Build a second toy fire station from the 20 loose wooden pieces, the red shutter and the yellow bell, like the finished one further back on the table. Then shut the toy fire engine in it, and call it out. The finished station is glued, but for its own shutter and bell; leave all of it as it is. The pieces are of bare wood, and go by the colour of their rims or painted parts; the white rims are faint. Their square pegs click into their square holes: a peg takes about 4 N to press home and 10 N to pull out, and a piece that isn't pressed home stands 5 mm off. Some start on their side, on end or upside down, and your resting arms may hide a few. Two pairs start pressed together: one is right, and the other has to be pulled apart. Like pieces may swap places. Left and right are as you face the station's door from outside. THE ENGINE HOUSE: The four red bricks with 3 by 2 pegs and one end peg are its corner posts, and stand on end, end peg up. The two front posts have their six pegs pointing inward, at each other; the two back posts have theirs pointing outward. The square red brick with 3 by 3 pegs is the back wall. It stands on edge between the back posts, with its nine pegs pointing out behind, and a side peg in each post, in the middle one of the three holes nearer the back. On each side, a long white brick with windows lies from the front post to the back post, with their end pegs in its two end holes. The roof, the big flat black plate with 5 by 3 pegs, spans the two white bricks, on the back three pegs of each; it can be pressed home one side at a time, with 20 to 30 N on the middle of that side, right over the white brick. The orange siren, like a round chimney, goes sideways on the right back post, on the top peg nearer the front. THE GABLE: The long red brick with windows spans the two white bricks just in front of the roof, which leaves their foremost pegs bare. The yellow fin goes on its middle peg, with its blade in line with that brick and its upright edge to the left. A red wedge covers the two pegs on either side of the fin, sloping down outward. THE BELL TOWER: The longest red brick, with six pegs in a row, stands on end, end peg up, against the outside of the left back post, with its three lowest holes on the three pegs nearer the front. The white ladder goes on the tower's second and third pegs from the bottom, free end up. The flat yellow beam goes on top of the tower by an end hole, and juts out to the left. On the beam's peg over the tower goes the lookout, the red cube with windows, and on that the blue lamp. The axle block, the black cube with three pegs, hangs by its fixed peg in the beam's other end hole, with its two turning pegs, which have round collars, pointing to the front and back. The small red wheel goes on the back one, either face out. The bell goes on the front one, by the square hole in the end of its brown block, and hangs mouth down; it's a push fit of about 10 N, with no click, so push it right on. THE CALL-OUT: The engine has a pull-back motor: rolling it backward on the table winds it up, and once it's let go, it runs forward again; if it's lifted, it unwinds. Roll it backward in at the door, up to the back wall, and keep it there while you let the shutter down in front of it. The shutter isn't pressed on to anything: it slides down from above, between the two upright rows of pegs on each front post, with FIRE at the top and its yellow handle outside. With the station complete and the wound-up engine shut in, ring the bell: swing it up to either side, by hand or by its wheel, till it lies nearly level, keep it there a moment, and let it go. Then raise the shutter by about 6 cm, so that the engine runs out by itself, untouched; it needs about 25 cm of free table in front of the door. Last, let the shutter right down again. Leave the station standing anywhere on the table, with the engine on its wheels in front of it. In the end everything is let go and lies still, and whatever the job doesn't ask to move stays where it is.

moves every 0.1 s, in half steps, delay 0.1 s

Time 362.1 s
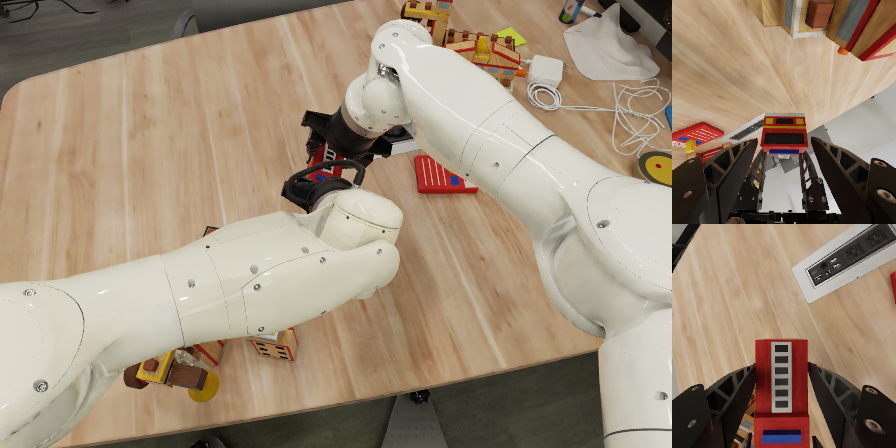C559 R494643368465590525592538488054e560579288 L493639352482564575408461511065e439575265

L497466470
L489456467
L466440471
L444432476
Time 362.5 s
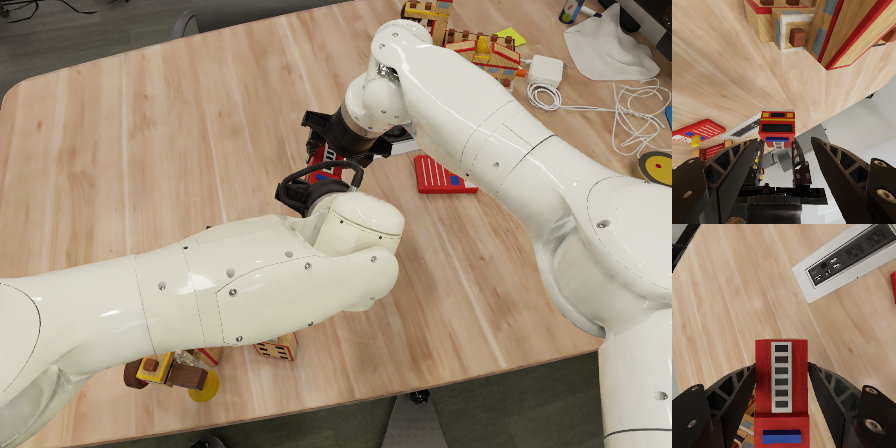C559 R494643368465590525592538488054e561579288 L491631347482564574408462511065e433571263

R502500482502490499490e520512494 L423418480
R504500464505480495490e535510490 L415412476
R505504437508464494490 L401428474e410448448
R504504421509452490490 L392450472e408462437
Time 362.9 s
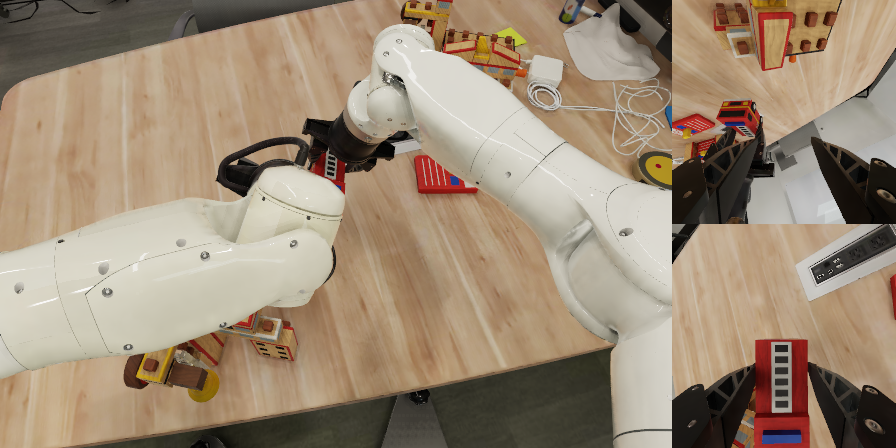C559 R495642363465591524593536499054e565580287 L475615342482564574408462511065e418562256

R511506404509444488490 L380480467
R511502394511440486490 L379496465
R512502390513438487490 L377506463
R510502389513436487490 L377504464
